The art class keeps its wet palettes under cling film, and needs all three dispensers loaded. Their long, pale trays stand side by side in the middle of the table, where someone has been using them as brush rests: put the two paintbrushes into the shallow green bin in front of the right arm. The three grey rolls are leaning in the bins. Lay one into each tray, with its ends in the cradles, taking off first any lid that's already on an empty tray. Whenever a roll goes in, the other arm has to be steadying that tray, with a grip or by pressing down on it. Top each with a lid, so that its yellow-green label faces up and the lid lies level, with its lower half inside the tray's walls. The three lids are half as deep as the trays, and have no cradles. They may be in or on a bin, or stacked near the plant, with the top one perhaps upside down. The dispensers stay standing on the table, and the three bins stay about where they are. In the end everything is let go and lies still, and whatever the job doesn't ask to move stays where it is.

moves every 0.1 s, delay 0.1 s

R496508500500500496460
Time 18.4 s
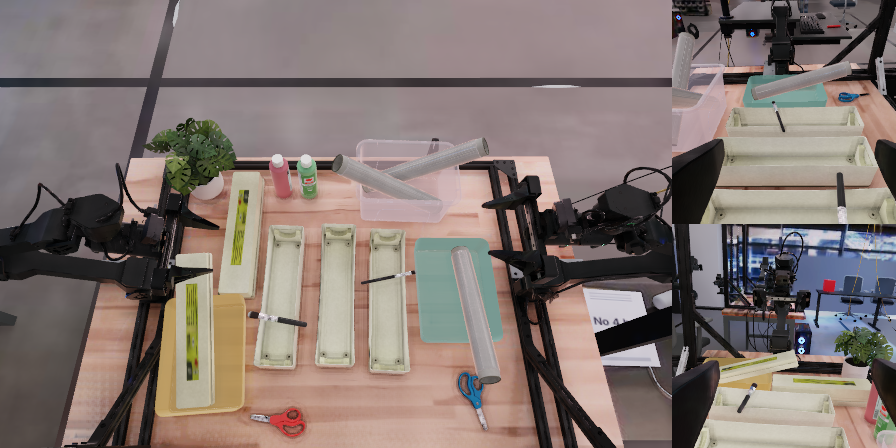C565 R564664324400498500500496600080 L446683322596528498497504400080

R492516500501500492460
R484529501501500484463
R479538502502500478482
R477544502502499474493
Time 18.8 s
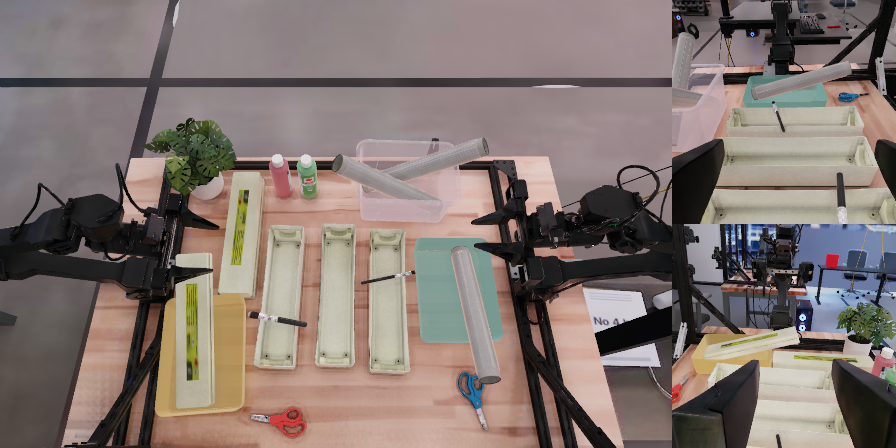C565 R559674325402518501500495600031 L446683322596528498497504400080

R476546503502498472500
R476547504502498471500
R475548504502497471500
R476549504501497471500
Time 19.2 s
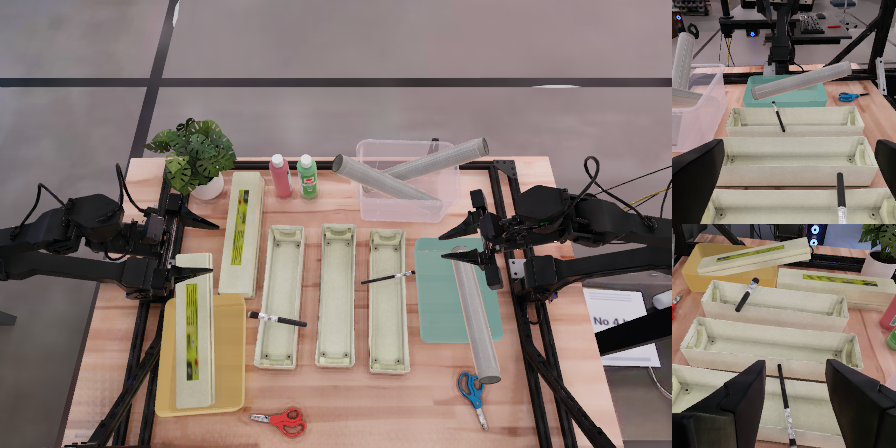C565 R549693326417555499495494600031 L446683322596528498497504400080

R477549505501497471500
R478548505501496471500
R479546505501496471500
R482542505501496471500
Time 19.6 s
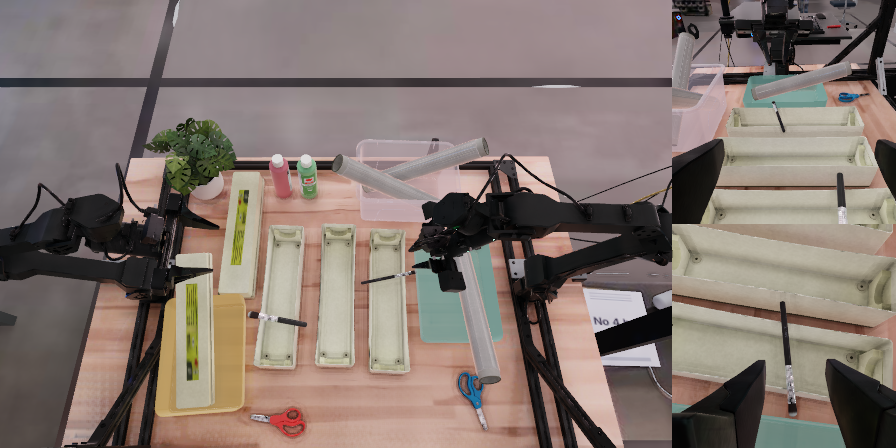C565 R539715328452588496487497599031 L446683322596528498497504400080

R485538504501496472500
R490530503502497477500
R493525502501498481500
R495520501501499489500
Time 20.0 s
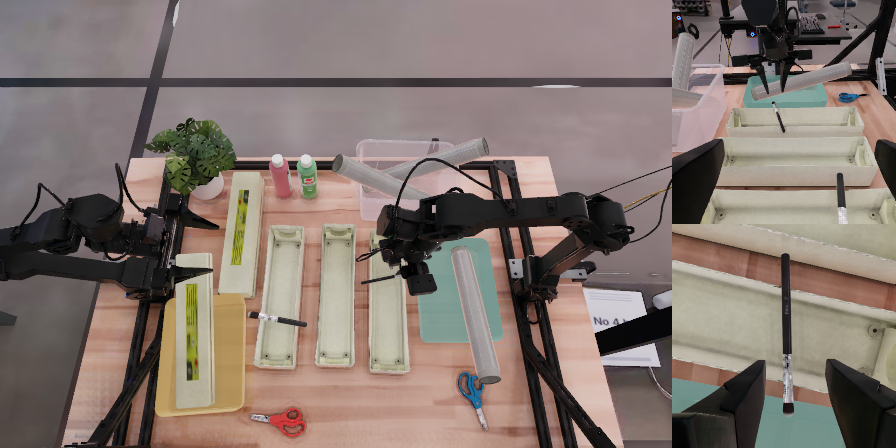C565 R535726329479598496483500598031 L446683322596528498497504400080

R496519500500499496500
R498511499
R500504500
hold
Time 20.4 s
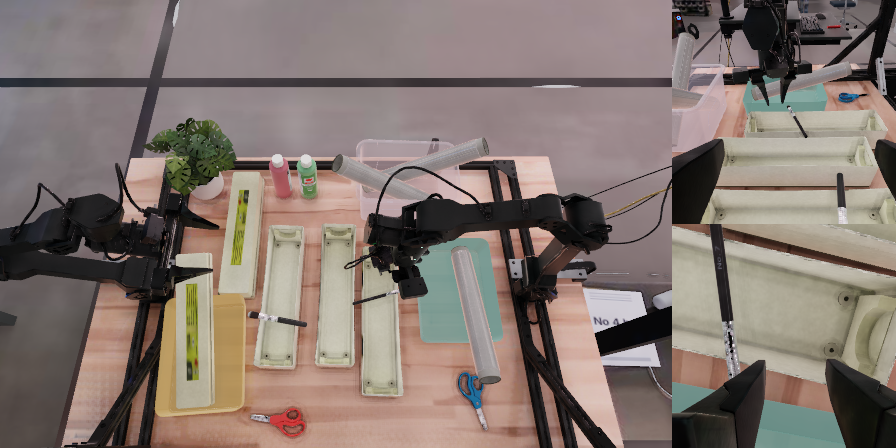C565 R534731329483598496482501598031 L446683322596528498497504400080

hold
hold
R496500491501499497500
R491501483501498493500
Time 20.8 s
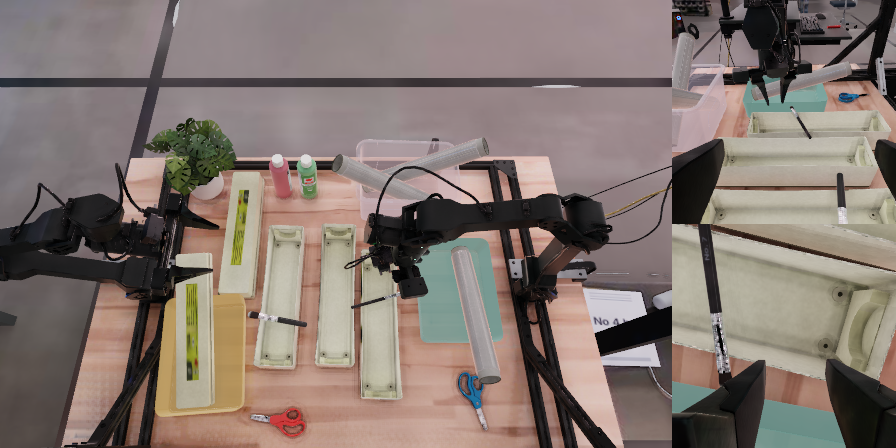C565 R534731328484599496481501598031 L446683322596528498497504400080

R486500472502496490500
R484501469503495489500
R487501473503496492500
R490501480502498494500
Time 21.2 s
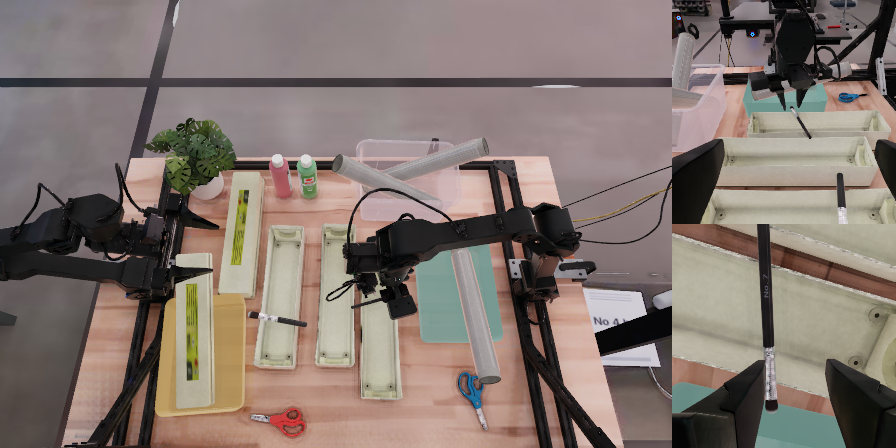C565 R529732317498600499475500597031 L446683322596528498497504400080

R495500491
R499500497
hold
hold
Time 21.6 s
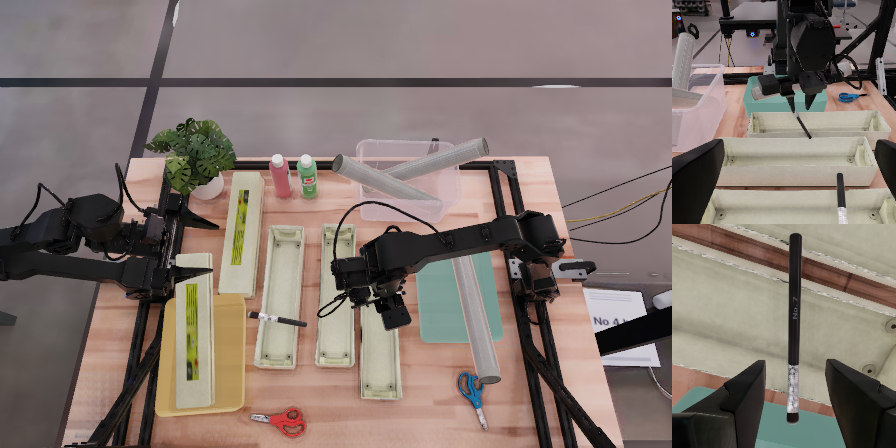C565 R527732315500600500475500597031 L446683322596528498497504400080

hold
R500508501500500501500
R500517501
R500520500
R500519500499501501500
R500517500
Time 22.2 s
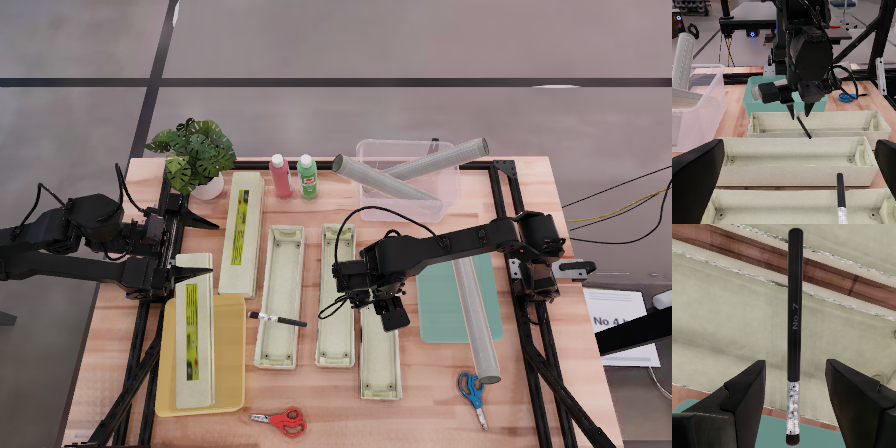C565 R527738315499600500475500597031 L446683322596528498497504400080

R500516500
R500508499500500500470
R500503500500500500470
R500500501500500500482
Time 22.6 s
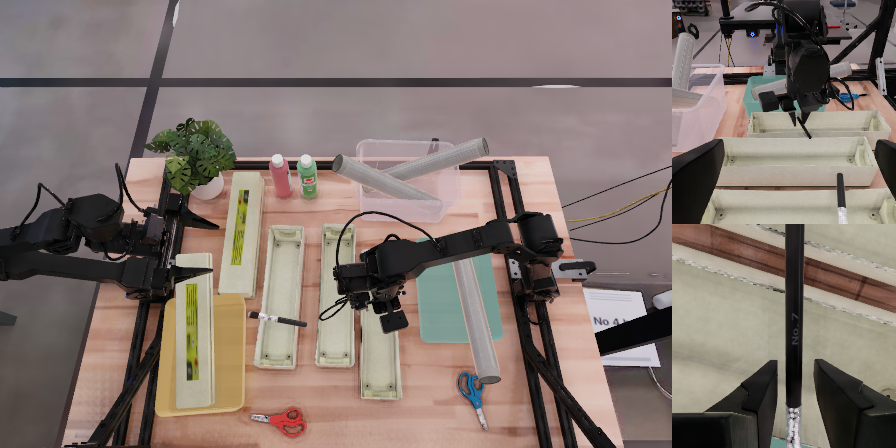C565 R527742315499600500476500597007 L446683322596528498497504400080

R500500500500500500494
R500500500500500500494
R500500500500500500494
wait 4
R500491500
R500482500
R506482503500497499494
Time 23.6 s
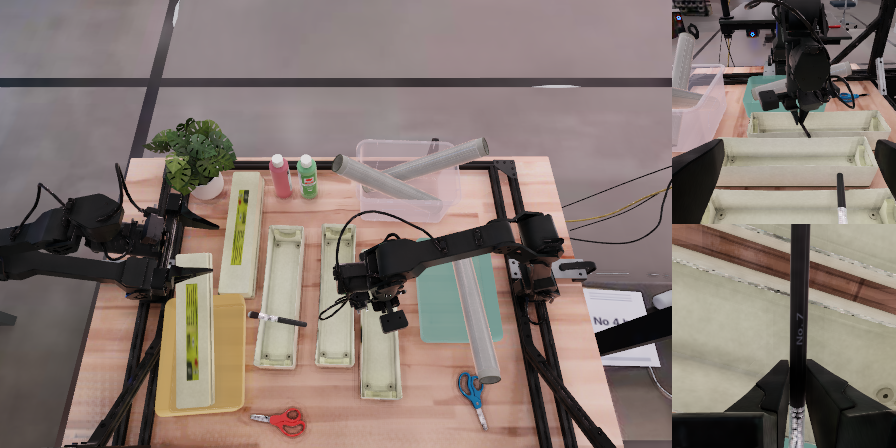C565 R527739315498600499476500597007 L446683322596528498497504400080

R512487507501493499494
R524493514501485499494
R535496519501479498494
R542500522501474497494
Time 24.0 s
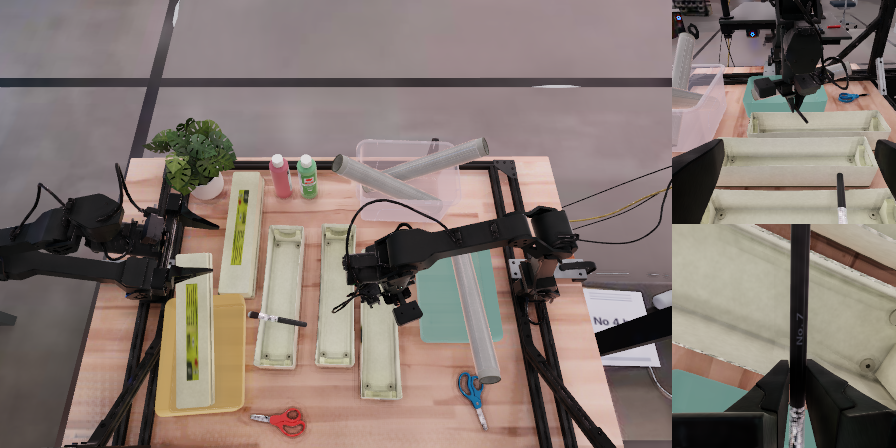C565 R536735320501600500458500591007 L446683322596528498497504400080

R544501521501471498494
R543505519500470499494
R540507517500470500494
R533509514500469501494
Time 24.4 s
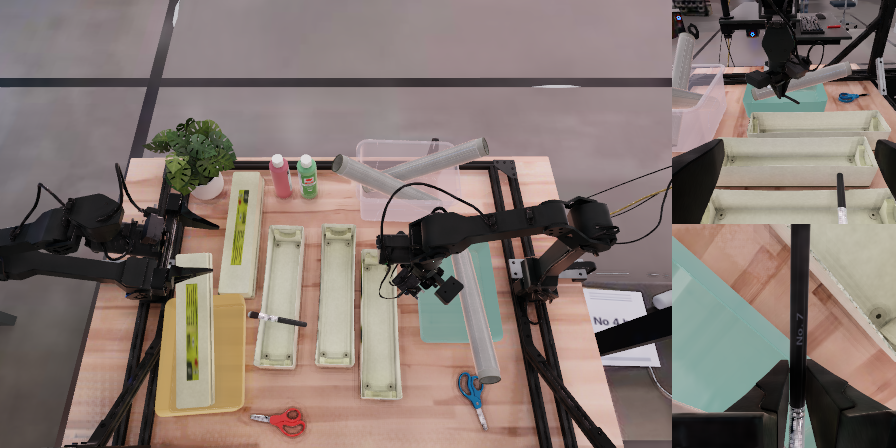C565 R553736328502600500426501567007 L446683322596528498497504400080

R527509512500469501494
R520509509499469501494
R515509507500469501494
R510509505500472501494
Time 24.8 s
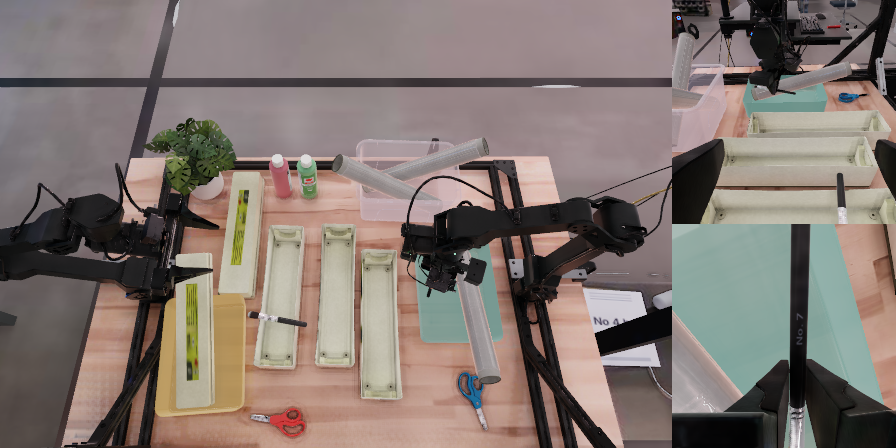C565 R562740333500600500403500524007 L446683322596528498497504400080

R507509503500475500494
R505511502500483500494
R504513501500488500494
R502520501500494500494
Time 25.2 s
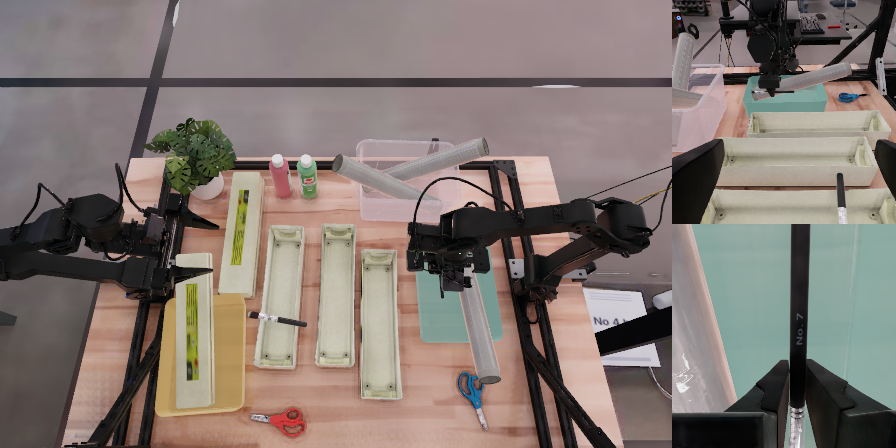C565 R564744334499600500400499504007 L446683322596528498497504400080

R501526500
R500526500
R499521499
R500512500500501500524
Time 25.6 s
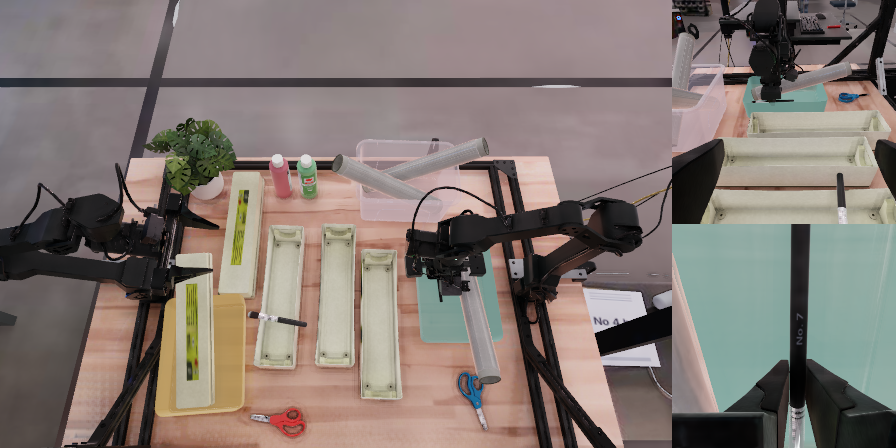C565 R564753334500600500400500501007 L446683322596528498497504400080

R501504500500500500524
R500500500500500500518
hold
hold
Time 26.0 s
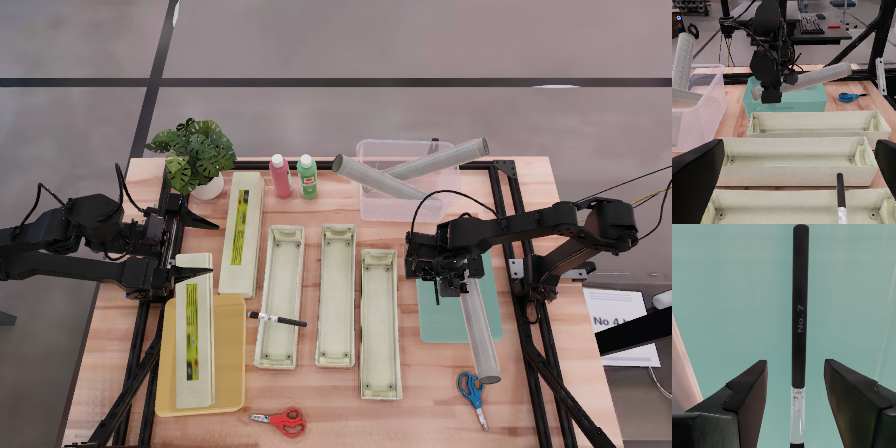C565 R564754334499600500400499501029 L446683322596528498497504400080

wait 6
R500492500 L506505496500501503500
R500483500 L513510492500503506500
R501473500 L523517485499504509500
R501467500 L531521480499504511500
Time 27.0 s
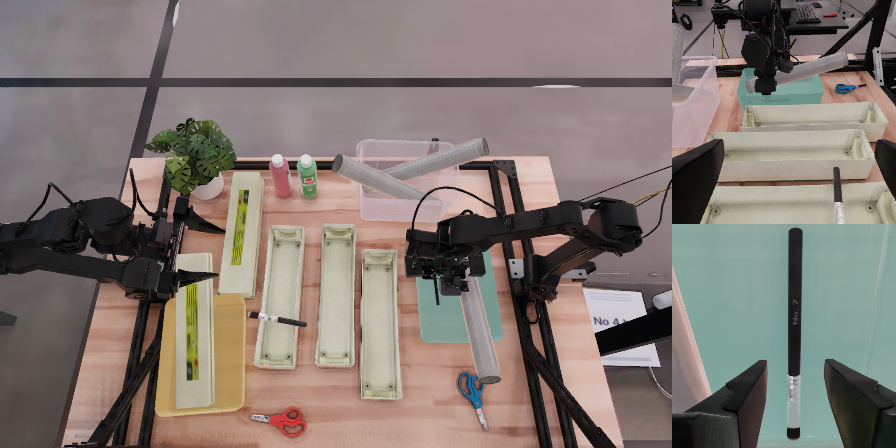C565 R564747334500600500400500501029 L452688317593537493492503400080

R505469498495500498534 L539526475499504513500
R508473495490500496534 L543530474500502513500
R517473489482500493522 L544532472500500511500
R525471486478500491500 L544532472499498510500
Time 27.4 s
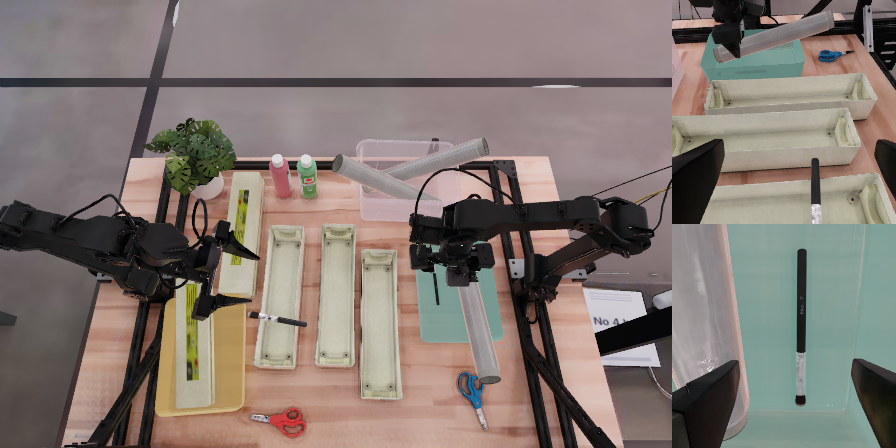C565 R567737332504599487400504502062 L467700308584553491489502401080

R527478484477500491500 L544532473499497509500
R525484484479500492500 L544531472500496507500
R518494486484500494500 L544531472501497506500
R513499489488500495500 L544531471500497506500
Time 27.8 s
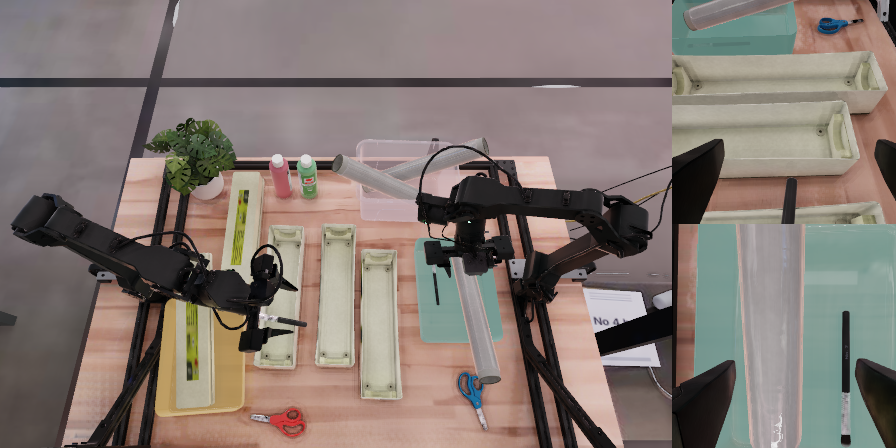C565 R577729326515590459401516499063 L484713296578562495494501400080

R509507491493500497500 L544530471500498505500
R504512492 L545530470500499505500
R502509495 L543530472500500504500
R500503499 L542529473500500503500
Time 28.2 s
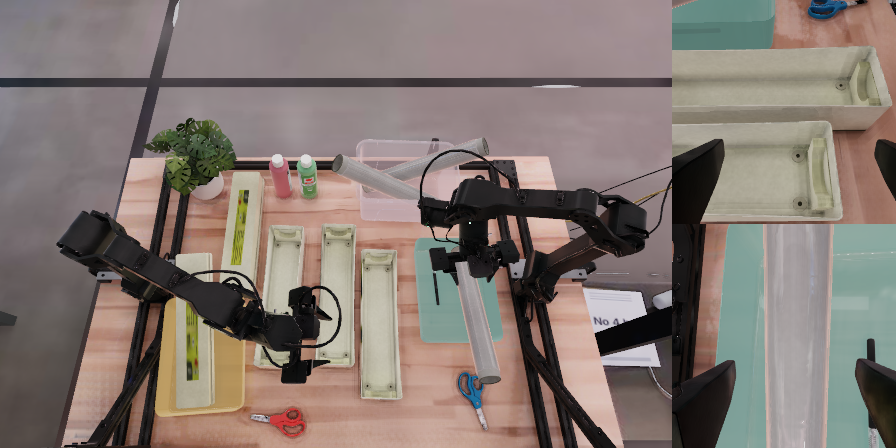C565 R579733323517588454402517498063 L502726285573568497495501400080

L536526476
L530521479
L521515486
L515511490
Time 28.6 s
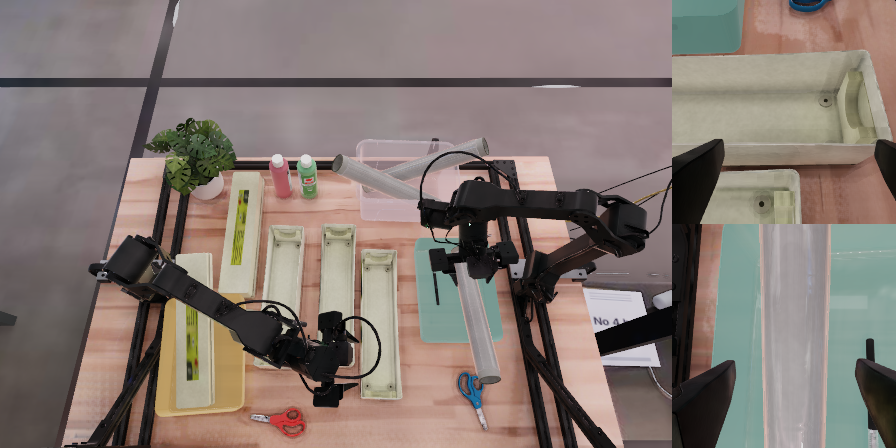C565 R579733323517587454402518498063 L513736277572569497494501400080

L508505495
L502501498
hold
hold
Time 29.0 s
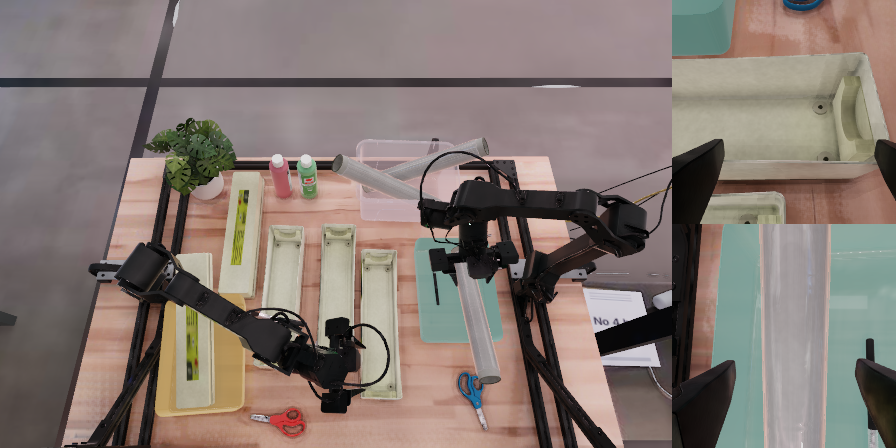C565 R579733323517587454402518498063 L515737275573569497495501400080

hold
R501510495499501500500 L502502499499499499500
R502519490498501500500 L504506499499498498500
R503524487 L505508498
R504524487 L504509498500499499500
R505522488 L502507499
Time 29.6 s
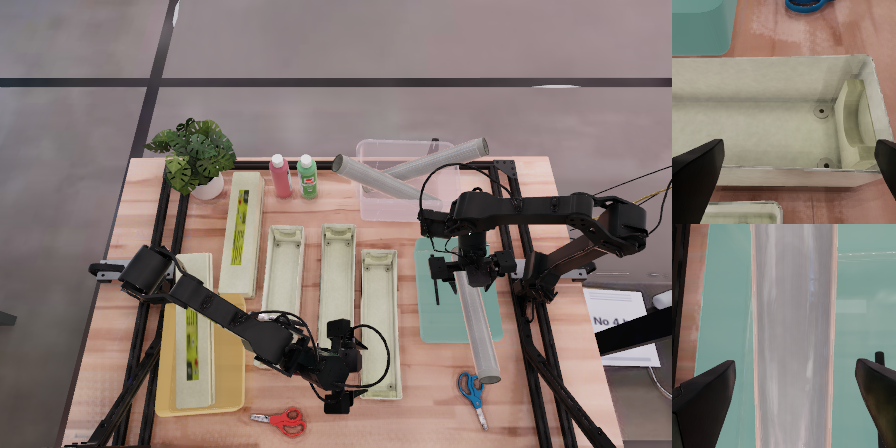C565 R580742318516587453402517498063 L517740275574567498497501400080

R504519489 L499508500
R502510494 L498508500
R501504498 L498508501
R500501500499501500460 L498507501
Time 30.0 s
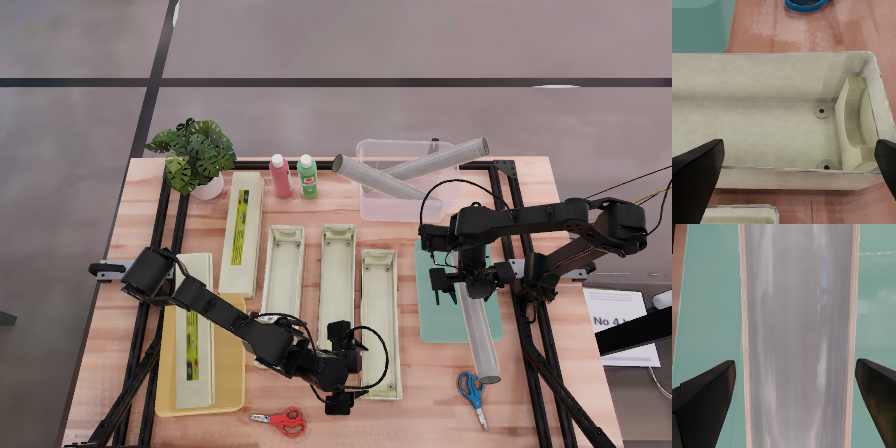C565 R581746316516587453402517499063 L517741275575566498497500400080

R501500500499500500460 L498506501
R501500500500500500460 L498505500
R500500499500500500460 L498505500
R500500499500500499460 L498505500
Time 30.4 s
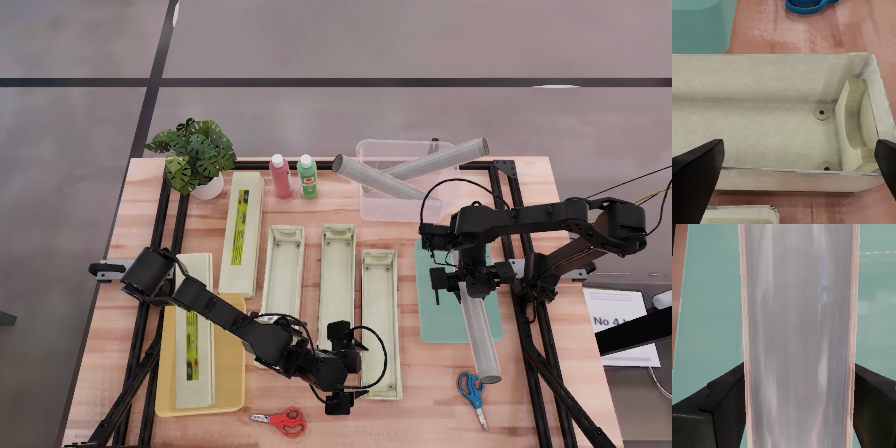C565 R581746316516587452401517498043 L517741275576565498497500400080

R500500500500500499460 L499505501
R500500500 L499505501
L498505500
L498505500
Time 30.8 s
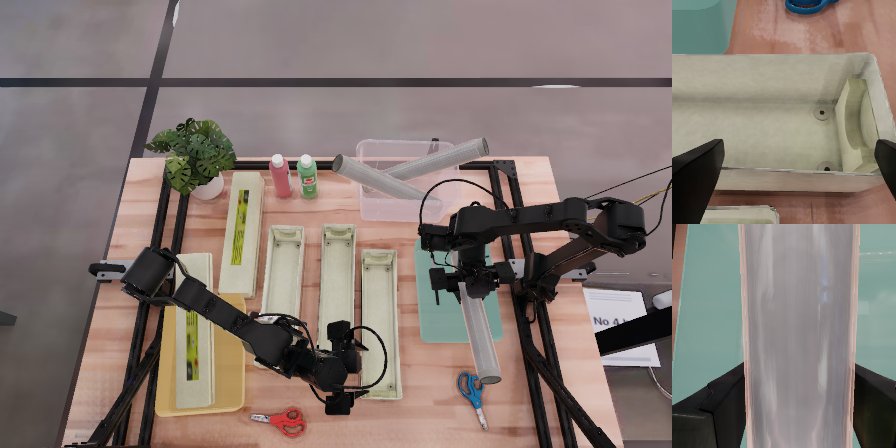C565 R581745316516586452402518498043 L517741275576565498497500400080

L498505501
L498505500
L498505500
L498505500
L498505500
L498505500
L498504500
L499504501
L499503501
L499504500
L499503500
L499503500
L499503501
L499503501
L499504500
L499503500
L499503500
L499503501
L499503500
L499504500
L499503501
R500492498 L499503501
R500483496 L499504500
R498478495500500501490 L499503500
R496477494 L499504501
R484481495504499500490 L499503500
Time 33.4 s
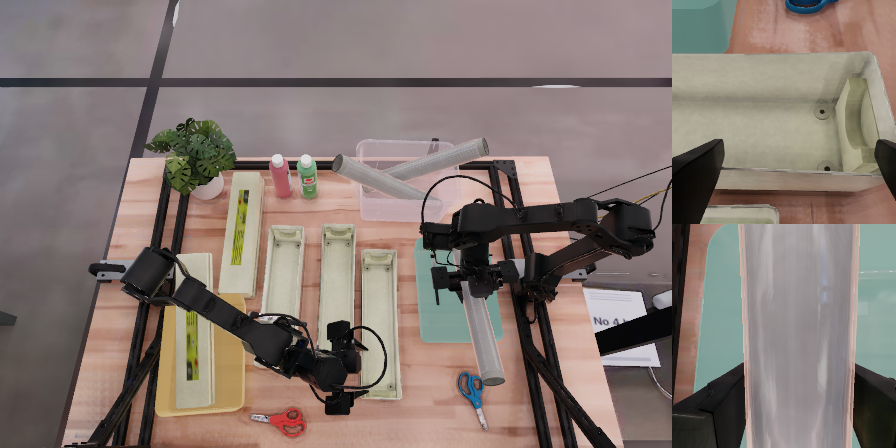C565 R580738314516587452401517498043 L517741275576565498497500400080

R474485496507499499490 L499504501
R458486501511499499490 L499503501
R448487506513499500490 L499504501
R441488508515499504490 L499504500
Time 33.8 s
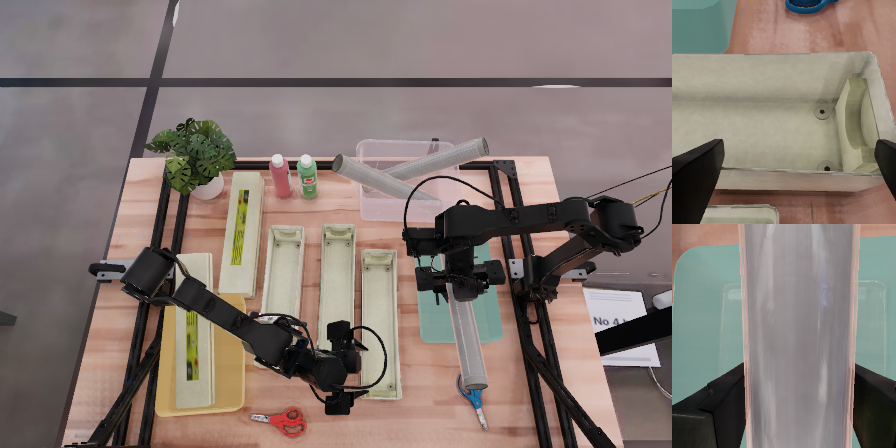C565 R562732315517593467402517499043 L517741275576565498497500400080

R439489509514500506490 L499503500
R440490508514501508490 L499503500
R442490507513501509490 L499503501
R450492505511501508490 L499503500
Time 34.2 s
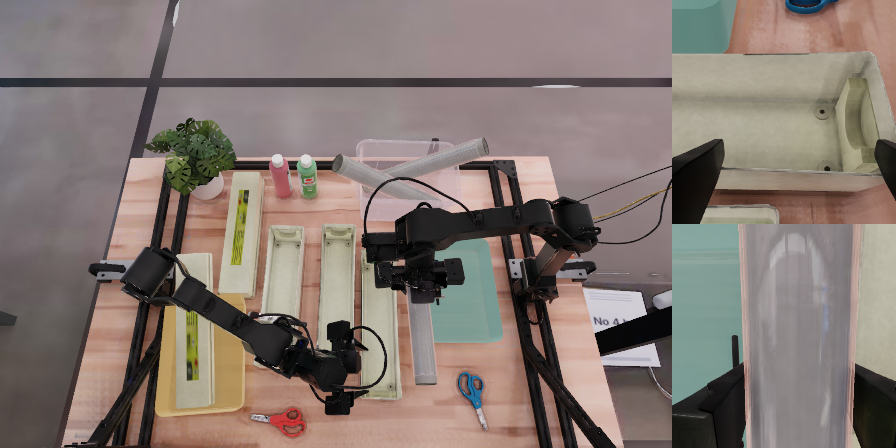C565 R541728318508598484400509503043 L517741275576565498497500400080

R457493504509501507490 L499503501
R471498502506502506490 L499503500
R480502499504501504490 L499503501
R490508494 L499503501
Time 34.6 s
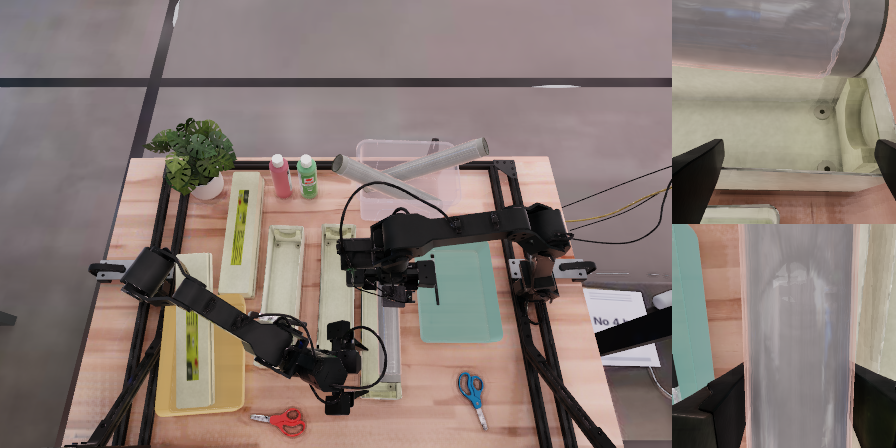C565 R527728318500600493400500504043 L517741275576565498497500400080

R497511491 L499503501
R500508494 L499503500
R500503499 L499503500
L499504500
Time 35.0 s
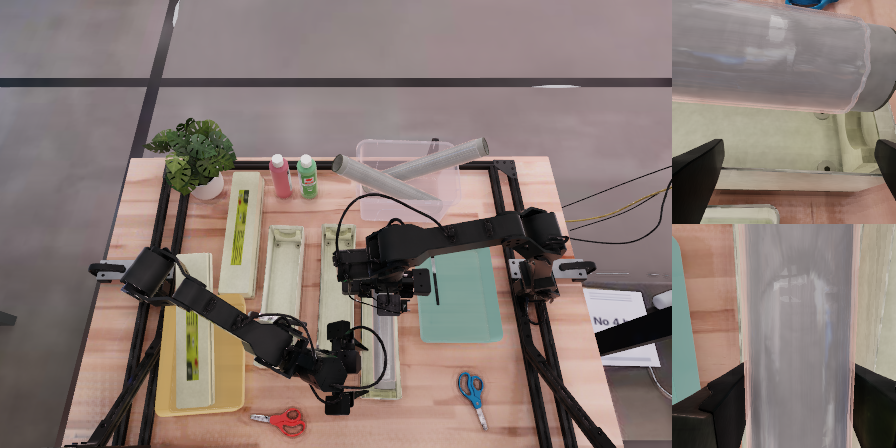C565 R527730316500600493400500504043 L517741275576565498497500400080

L499504500
L499503500
L499503501
L499503500
L499503500
L499503500
L499503501
L499504501
L499504500
L499504501
L499503501
L499503500
L499504501
L499503501
L499503501
L499503501
L499504500
L499504500
L499503501
L499503500
L499504500
L499503501
L499503500
L499504500
L499503501
L499503500
L499504501
L499504500
L499503501
L499503500
L499504500
L499503500
R499506500498501500490 L499503500
R498512500496501501490 L499503500
R498513499497501501490 L499503501
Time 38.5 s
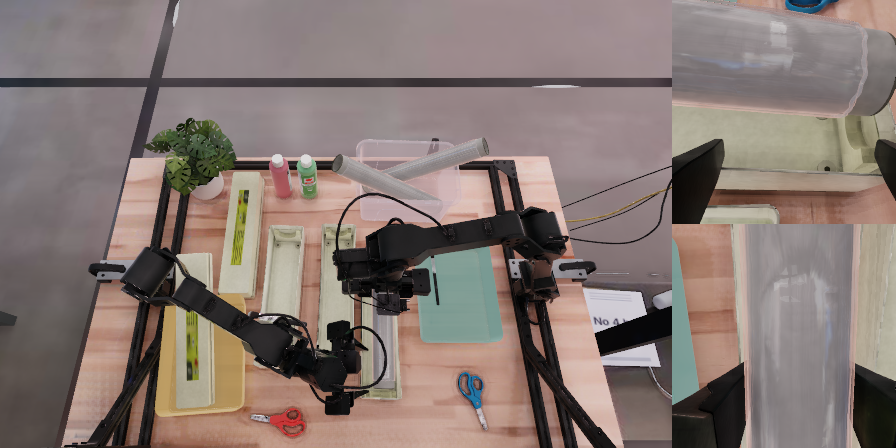C565 R527733316499600491400500505043 L517741275576565498497500400080

R499513497 L499503501
R499515495 L499503501
R499519494 L500503501
R500518495 L500503501
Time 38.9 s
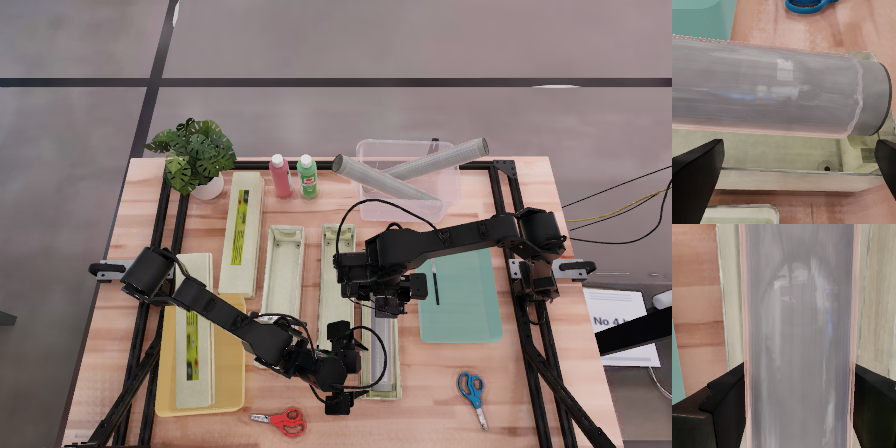C565 R526739315499599490400499505043 L517741275576565498497500400080

R500514495 L499502500
R500510494499500500490 L499503500
R500507492 L499503500
R500506495497500499490 L499503500
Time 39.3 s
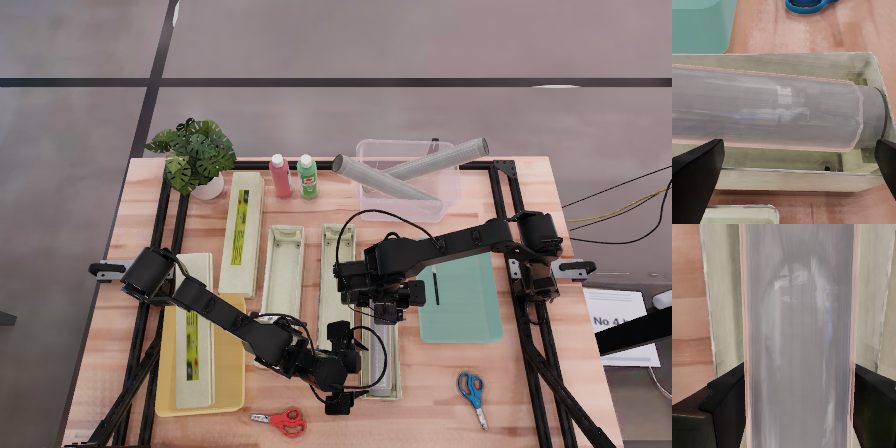C565 R526743312499599489400499505043 L517741275576565498497500400080

R499506498496500500490 L499504500
R500507499496500500490 L500503501
R500507499496500500490 L499503501
R500508499495500500490 L499503500
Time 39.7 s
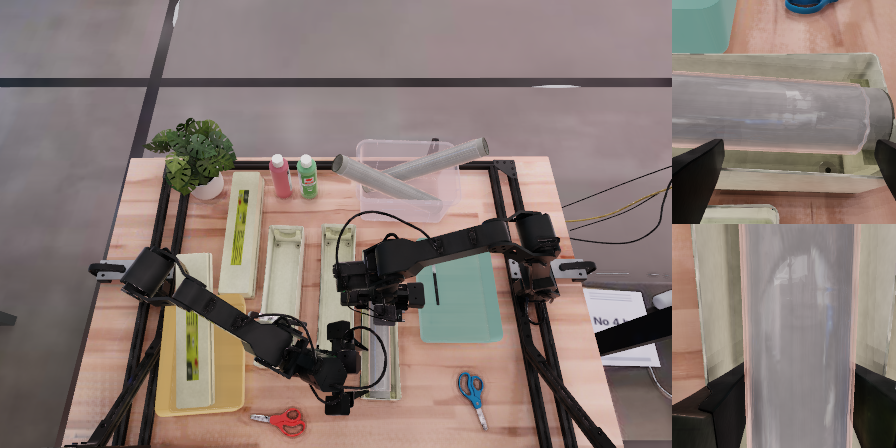C565 R526745312499599485400500506043 L517741275576565498497500400080

R500509500495500500490 L499504500
R500506500497500500514 L499503501
R500502499499500500509 L499503500
R500501500499500500507 L499504501
